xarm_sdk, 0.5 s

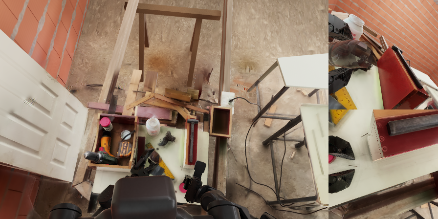R 217 -220 13, 32 -12 -94, -37 -93 0, 23. L 345 -25 93, 80 -55 -25, -52 -41 -75, 49. Camera 60 -44 1348, 39 -2 -92, -2 -100 2
right.set_servo_cartesian([217.4, -219.8, 13.4, -179.8, -20.0, -21.8])
right.set_gripper_position(202)
left.set_servo_cartesian([345.3, -25.4, 92.9, -108.1, -37.7, -113.3])
left.set_gripper_position(442)

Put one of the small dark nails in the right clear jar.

right.set_servo_cartesian([217.9, -220.2, 12.2, -179.7, -20.3, -21.3])
right.set_gripper_position(116)
left.set_gripper_position(268)
